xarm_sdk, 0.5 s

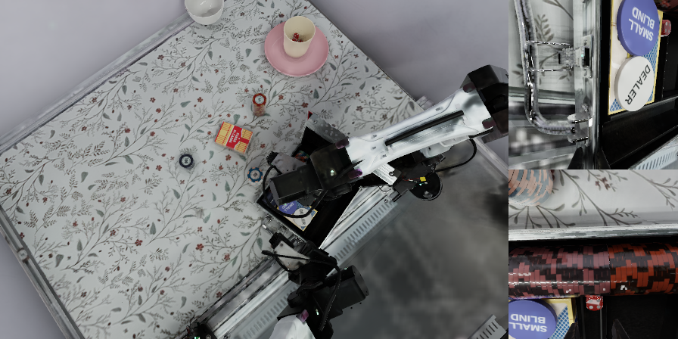R 130 -100 58, 9 1 -100, 21 -98 1, 23. L 1 -18 35, 36 -46 -81, 17 -82 54, 11. Camera 115 71 759, 17 -15 -97, -64 -76 0
right.set_servo_cartesian([130.0, -100.2, 58.4, 179.4, -5.2, 12.5])
right.set_gripper_position(208)
left.set_servo_cartesian([0.6, -18.2, 34.8, 146.3, -12.4, 20.1])
left.set_gripper_position(101)

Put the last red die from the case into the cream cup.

right.set_servo_cartesian([131.5, -100.4, 34.1, 179.3, -5.3, 12.6])
right.set_gripper_position(199)
left.set_servo_cartesian([1.5, -20.2, 30.6, 145.9, -12.5, 20.3])
left.set_gripper_position(0)
